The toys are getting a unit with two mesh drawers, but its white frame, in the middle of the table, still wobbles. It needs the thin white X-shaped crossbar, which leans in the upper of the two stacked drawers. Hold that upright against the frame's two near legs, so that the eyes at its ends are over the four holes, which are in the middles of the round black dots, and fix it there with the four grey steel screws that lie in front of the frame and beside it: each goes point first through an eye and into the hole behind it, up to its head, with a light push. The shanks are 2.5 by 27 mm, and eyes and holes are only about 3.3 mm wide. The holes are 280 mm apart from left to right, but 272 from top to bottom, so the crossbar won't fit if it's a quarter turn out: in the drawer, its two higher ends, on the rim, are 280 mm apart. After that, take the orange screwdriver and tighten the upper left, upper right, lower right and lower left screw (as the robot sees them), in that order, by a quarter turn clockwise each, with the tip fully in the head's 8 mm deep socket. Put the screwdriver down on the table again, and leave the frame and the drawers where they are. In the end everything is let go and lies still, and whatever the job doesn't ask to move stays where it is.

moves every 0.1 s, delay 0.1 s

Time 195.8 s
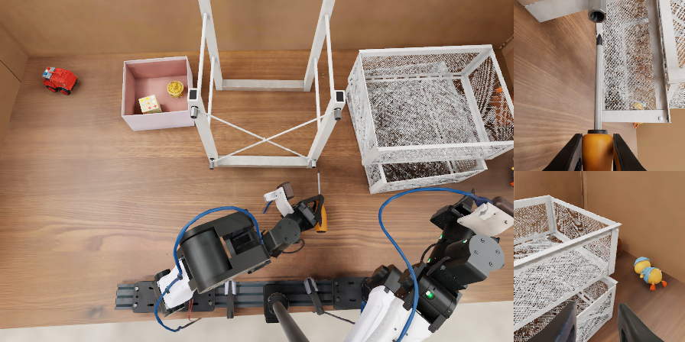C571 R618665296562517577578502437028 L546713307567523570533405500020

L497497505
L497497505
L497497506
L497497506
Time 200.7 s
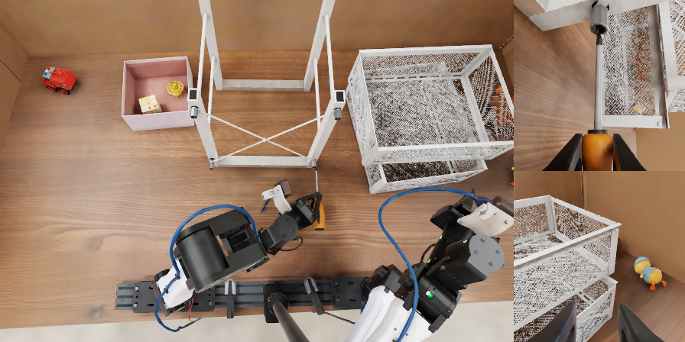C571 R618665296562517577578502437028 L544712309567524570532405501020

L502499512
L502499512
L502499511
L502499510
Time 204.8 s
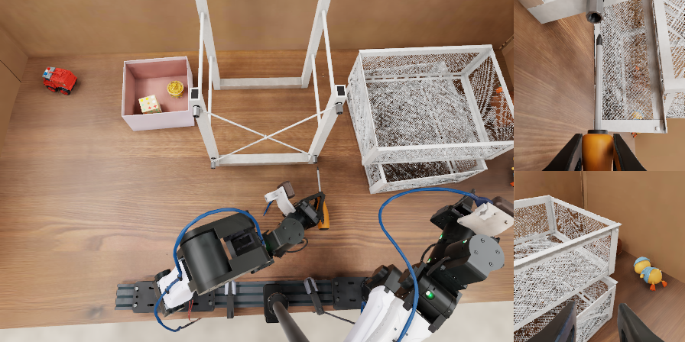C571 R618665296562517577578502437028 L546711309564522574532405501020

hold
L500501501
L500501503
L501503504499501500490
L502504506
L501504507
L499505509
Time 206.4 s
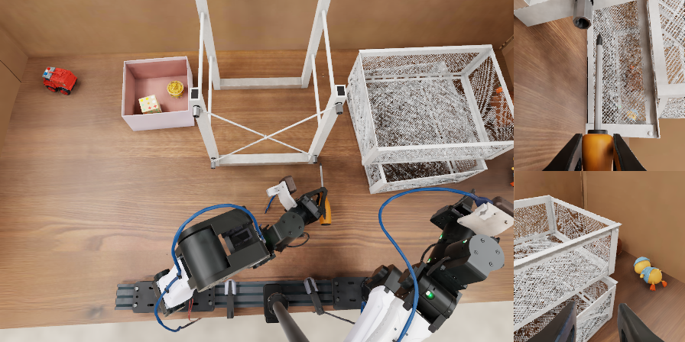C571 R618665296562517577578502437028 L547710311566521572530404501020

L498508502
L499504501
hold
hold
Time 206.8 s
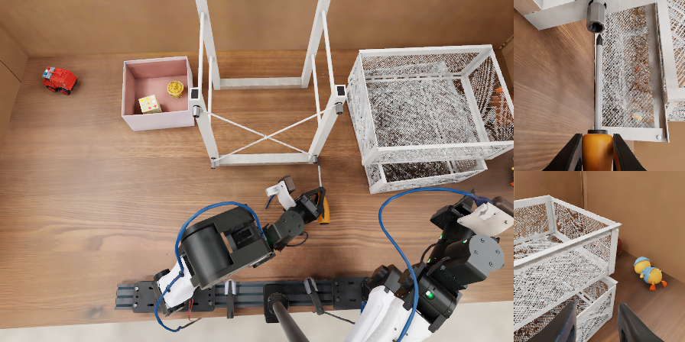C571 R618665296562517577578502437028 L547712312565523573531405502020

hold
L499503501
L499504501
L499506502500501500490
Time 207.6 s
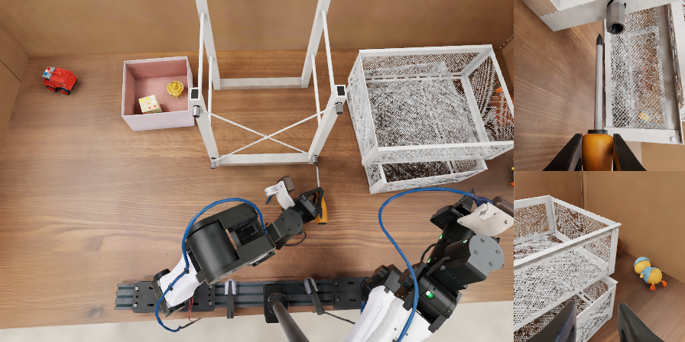C571 R618665296562517577578502437028 L546715313565525572533406502020

L501496504
L500496503
L500496502
L501497500
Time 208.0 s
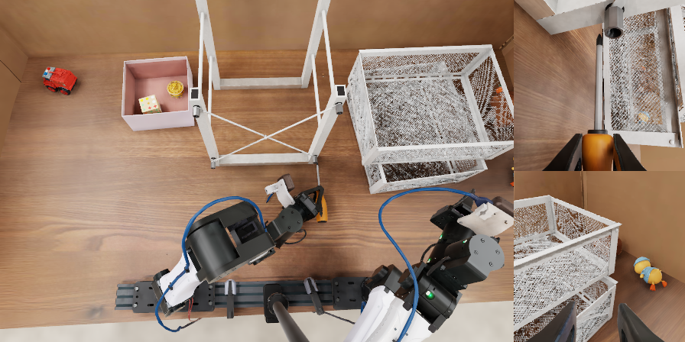C571 R618665296562517577578502437028 L546715314565524572533406502020

L501496500
L501496500
L501497500
L501497500
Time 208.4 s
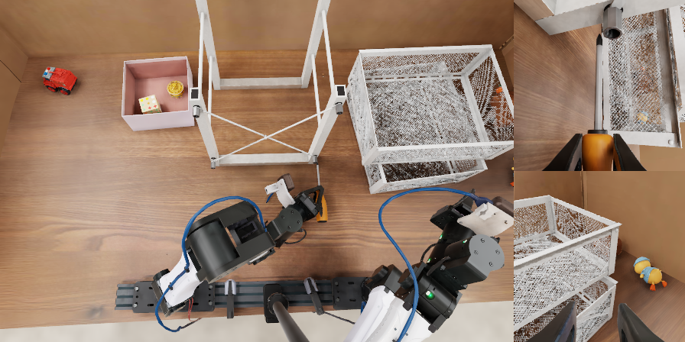C571 R618665296562517577578502437028 L546715314565524572533405502020

hold
hold
hold
R486503505500496501513 L501500498
R472507510500493501513 L501500496
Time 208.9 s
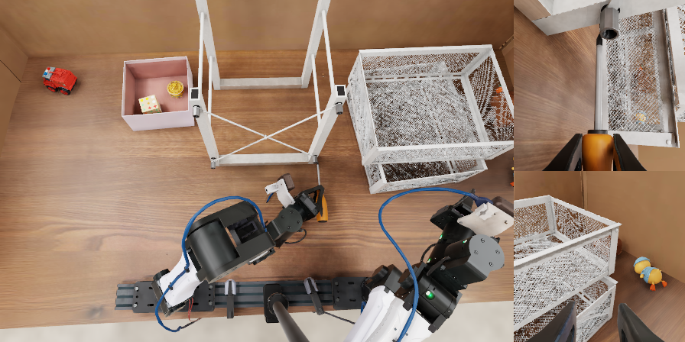C571 R618665296561518577578502438031 L546714314565523572532405501020

R465509512500492501506 L501501494
R468511507500495501514 L501502491
R472515503499497501514 L501503486
R474514500500498501506 L500504484
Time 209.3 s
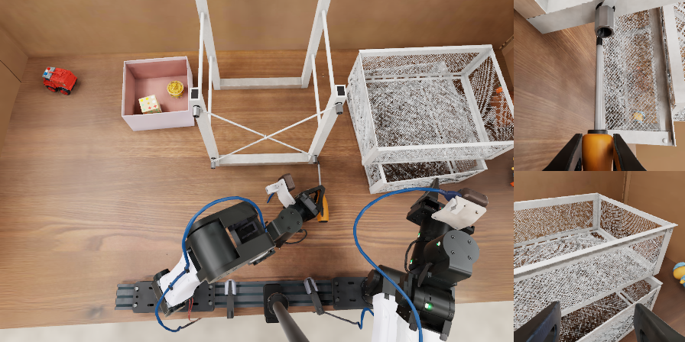C571 R602667302545517588589501455051 L547714313566522572531405500020

R476512502501499500506 L494502483
R476512505502500500506 L488501482499499502490
R477511508502500500500 L484498481
R477512510501500500500 L487491484
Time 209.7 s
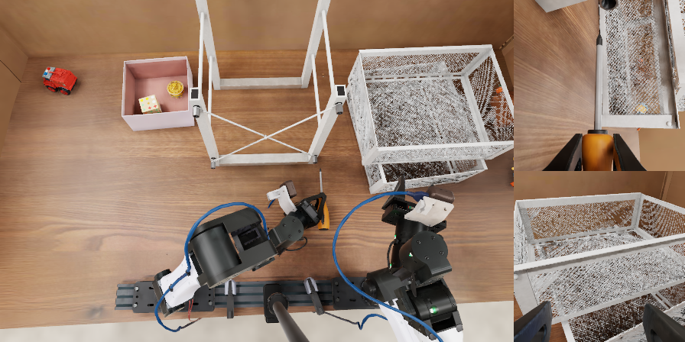C571 R587669306531515594595501469059 L547715308567524570534406500020

R475514512500499499500 L490487486
R473515513499497499500 L490488487
R470516513499496499500 L491492490
R468515514499495499500 L492493494
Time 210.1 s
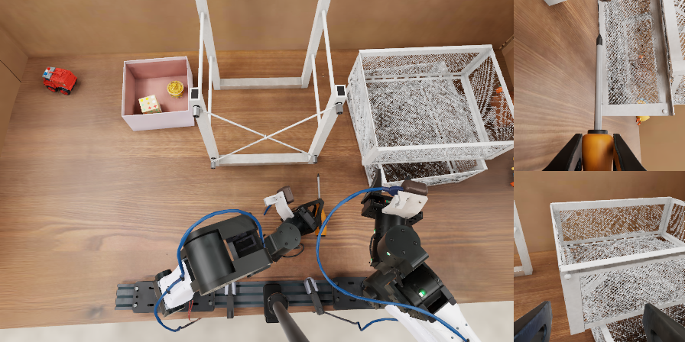C571 R576670310523512597597502477059 L545714304567524570534406499020

R466516514498494499500 L493495497
R466517516498493499500 L494495496
R466517517498492499500 L494494496
R465518518498491498500 L494495496
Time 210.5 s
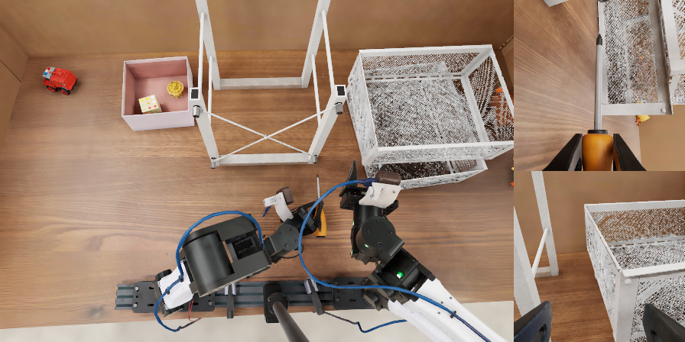C571 R564671316515511598599503485059 L545713304567524570534406499020

R464520520498490498500 L496495498
R463521522498489497500 L497498499
R464522523498488496500
R472521527497489495500
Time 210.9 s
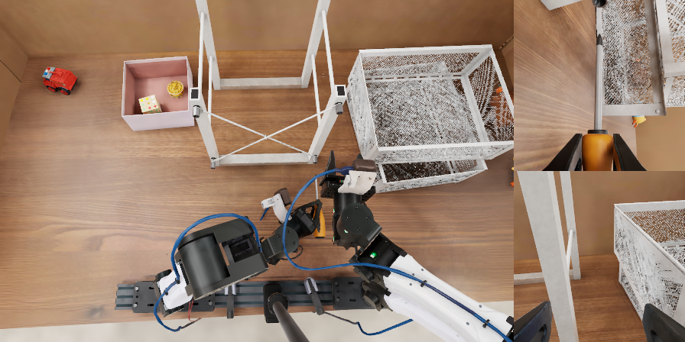C571 R554674323508509599599506491059 L544712303566523571532405500020

R479517529498491496500
R485510529499493497500
R485503526500494499500
R488497518501495500500
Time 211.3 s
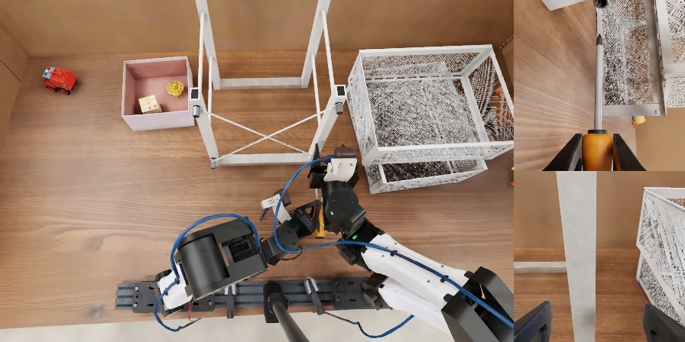C571 R546682333501512599600501499059 L544712303566523572532405500020

R491496516501496500500
R494495516502497501500
R495495516
R495496514
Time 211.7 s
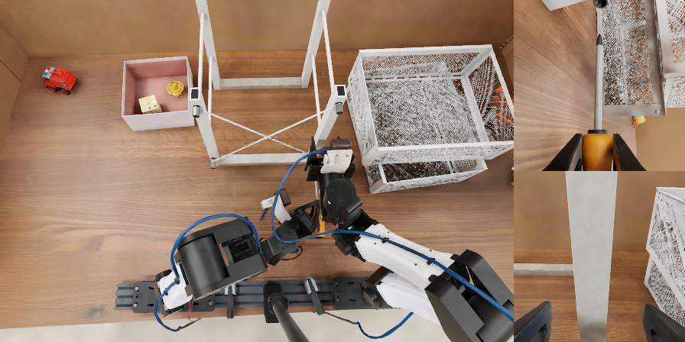C571 R545683337498512599600501502059 L544712303566523572532405500020

R496495512
R496494512
R497494512
R497495513
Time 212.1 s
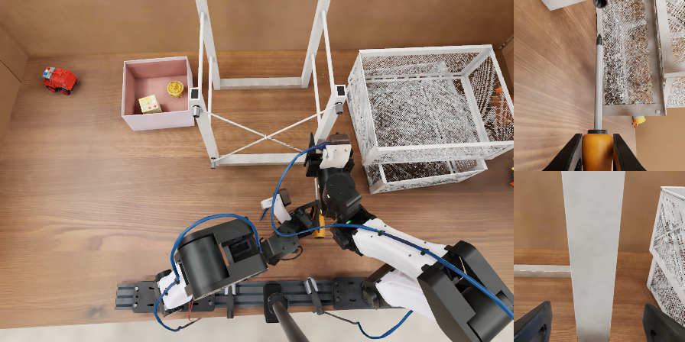C571 R544683340497512599600501503059 L544712303566523572532405500020

R497495511
R496495508
R497494506
R498493505
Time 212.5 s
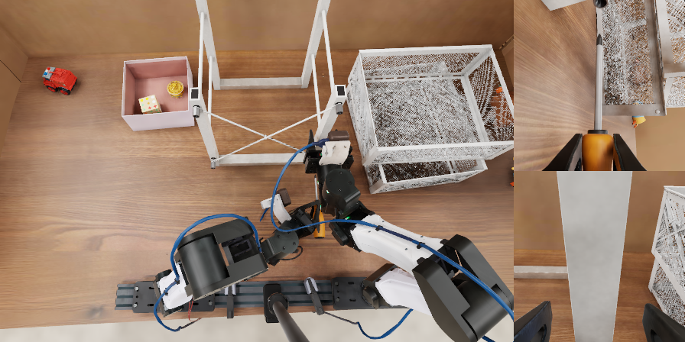C571 R544684342497513599600501503059 L544712303566523572532405500020

R498494505
R498494505
R498495504
R499498502
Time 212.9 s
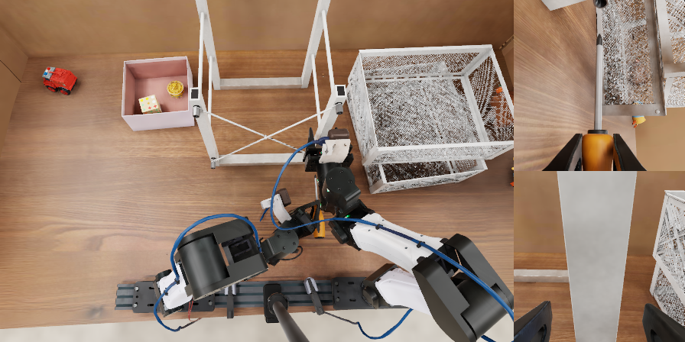C571 R544682343497511599600502503059 L544712303566523572532405500020

hold
hold
hold
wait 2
R500500500500500500460
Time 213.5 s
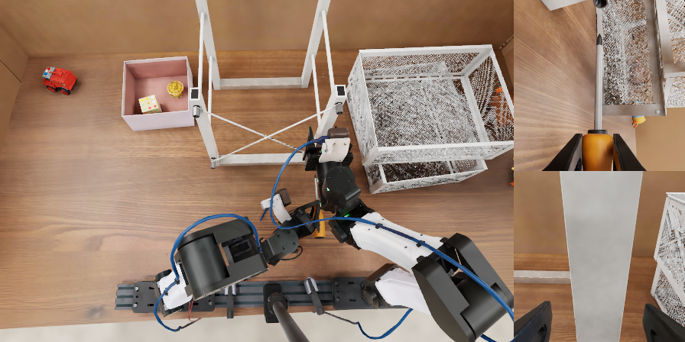C571 R543682344496511599600502504059 L544712303566523572532405500020

R500500500500500500460
R500500500500500500474
R500500500500500500491
R500500500500500500491
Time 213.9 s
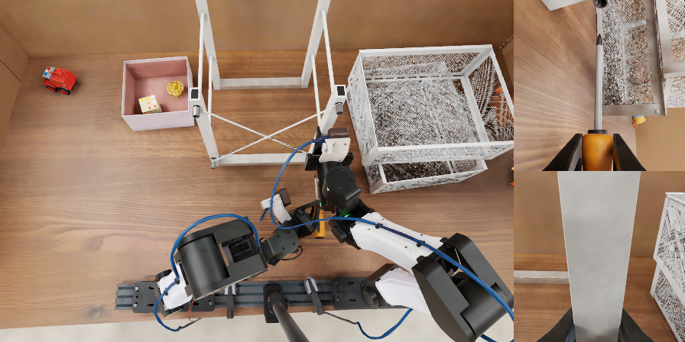C571 R544682344496511599600502503021 L544712303566523572532405500020

R500500500500500500491
R500500498
R500500497
R500500494
R500500491
R502500488500499500490
R502500485
R502500485
R502500484
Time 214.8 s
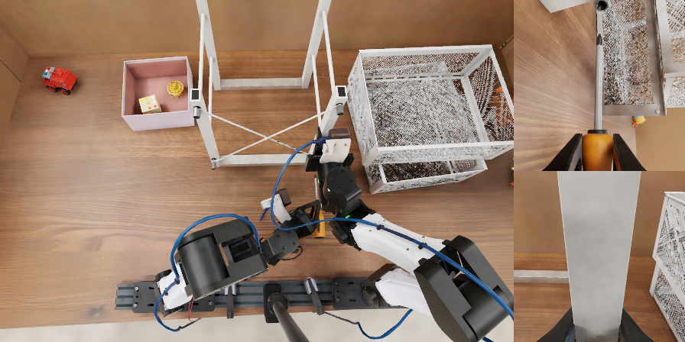C571 R544682343496512599600502504021 L544712303566523572532405500020

R501500483
R501500484
R501500485
R501500486500498500490
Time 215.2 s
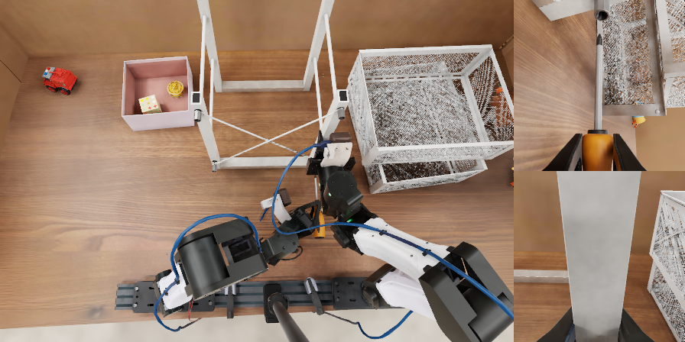C571 R545682341497512599600502503021 L544712303566523572532405500020

R500500487
R500500489
R499500490
R499500490
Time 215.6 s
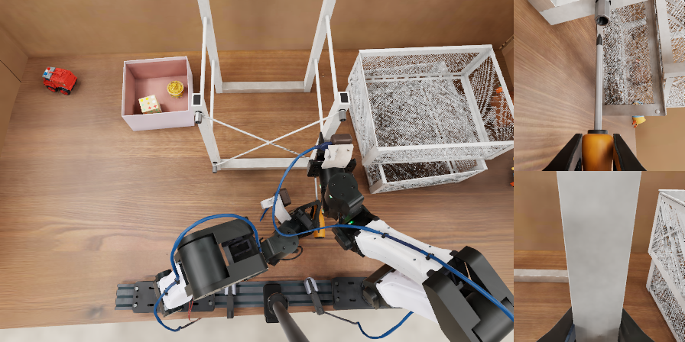C571 R545682340497512599600501503021 L544712303566523572532405500020

R499500490
R498500493
R497500496
R497500498
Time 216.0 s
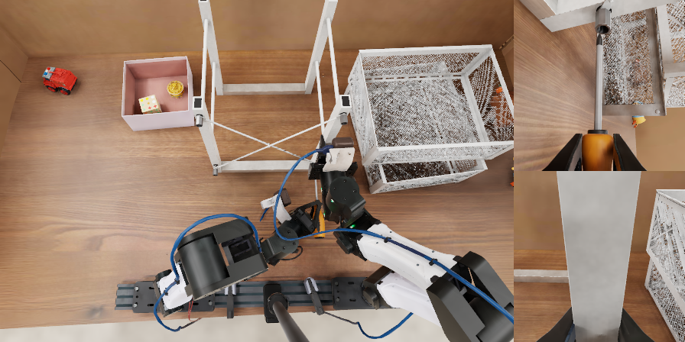C571 R545682338497512599600502503021 L544712303566523572532405500020

R497500498
R497500499
R497500499
R497500500
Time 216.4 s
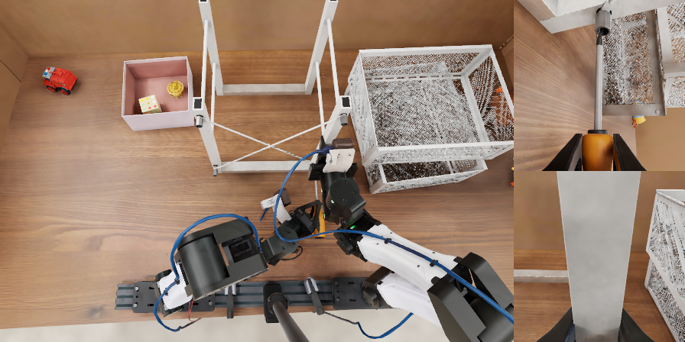C571 R545682337497512599600502503021 L544712303566523572532405500020

R498500500
R498500500500499500534
R498500500500499500534
R501502501499500499520
R507505502499503499500
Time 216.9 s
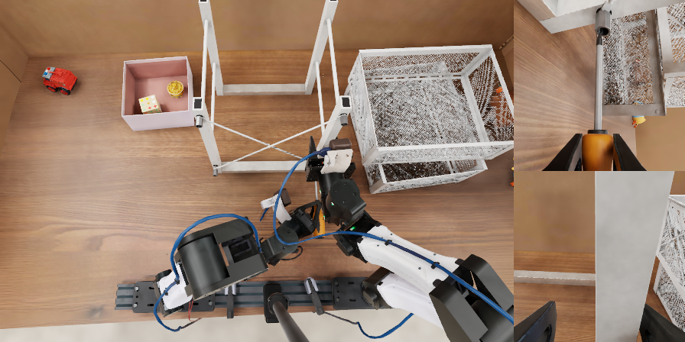C571 R543681337492510599600502508053 L544712303566523572532405500020

R508504502499504499500
R507505502499504499500
R506505495499503499500
R505505488499503499500
R505503481499503500500
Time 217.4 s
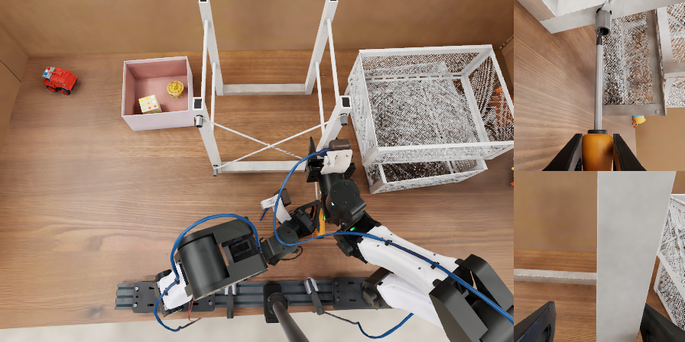C571 R543682336492511599600501508054 L544712303566523572532405500020

R504498477
R515492474500506501500
R526489472500510502500
R533483471501513503500
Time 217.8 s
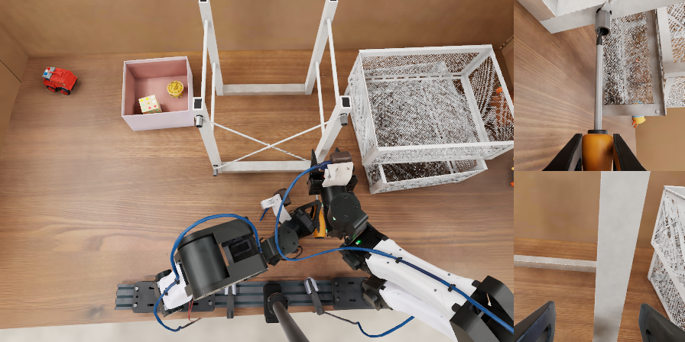C571 R544683329492514599600498508054 L544712303566523572532405500020

R525486482502511504500
R529489484502512504500
R534495482499512502500
R539491478500513503500
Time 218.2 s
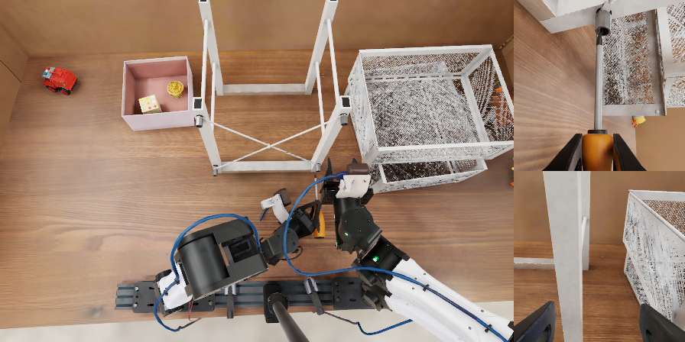C571 R554679321503515599600497498054 L544712303566523572532405500020

R529489485502511504500
R531489488503512504500
R536492487501513502500
R541489484501514503500
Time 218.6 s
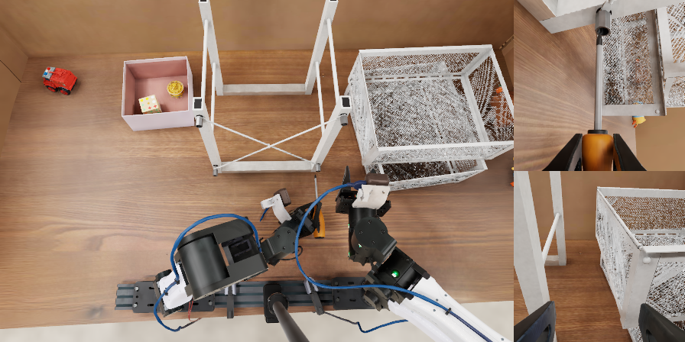C571 R563677315512516598599497489054 L544712303566523572532405500020

R532487489503511504500
R532483489504511505500
R536481487503512504500
R541478485503513504500
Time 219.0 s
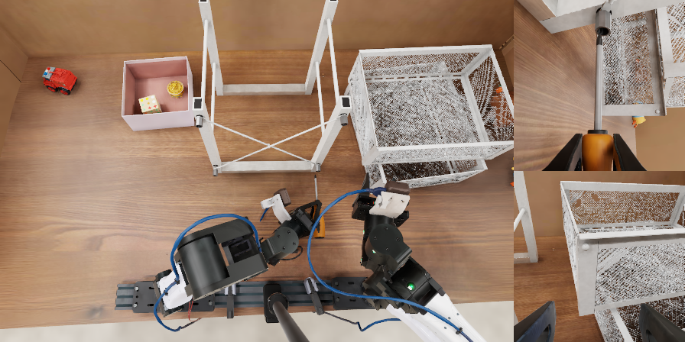C571 R575678310524517596597495477054 L544712303566523572532405500020

R528476490505509505500
R527478490504508505496
R530480487502508503500
R536478484502510503500
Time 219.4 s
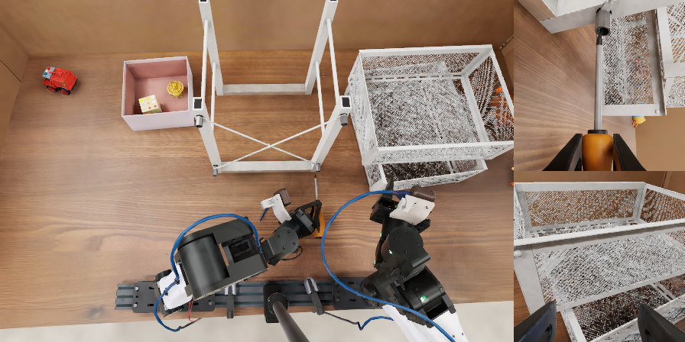C571 R588675306537518591593497463052 L544712303566523572532405500020

R523478489503505503500
R521480493503504502489
R525481494502505502489
R530479493502507502494
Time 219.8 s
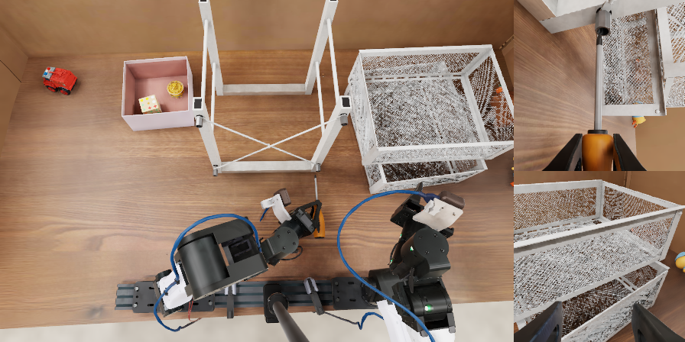C571 R599673302548519585587499451045 L544712303566523572532405500020

R518480498
R511482501502498500488
R509482501502497499489
R509480499503498499495
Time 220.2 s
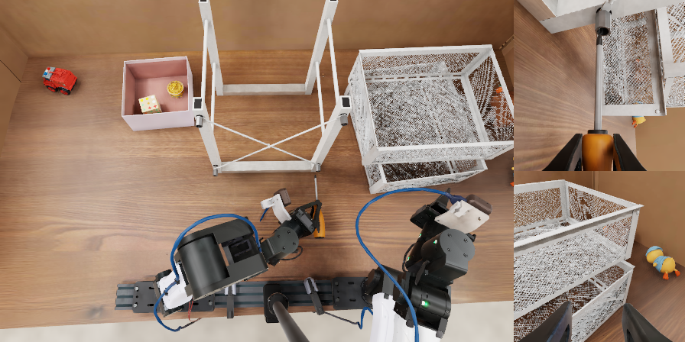C571 R611671298560521578579501439031 L544712303566523572532405500020

R508480499503498499500
R505481501503498499500
R504482501503498498500
R504483500503499498500
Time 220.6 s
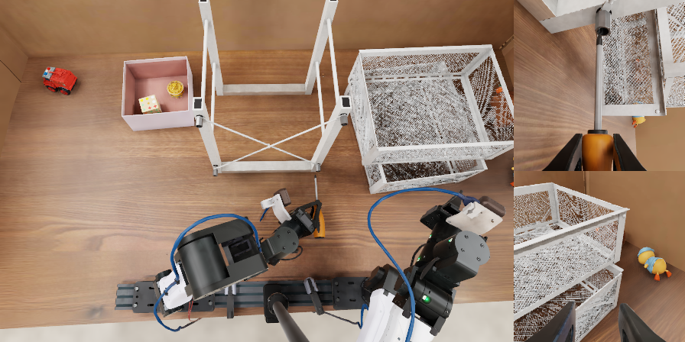C571 R615670296561521576578501437029 L544712303566523572532405500020

R505483499503499498500
R505483499502500498500
R506482499502500498500
R503482500503499498500
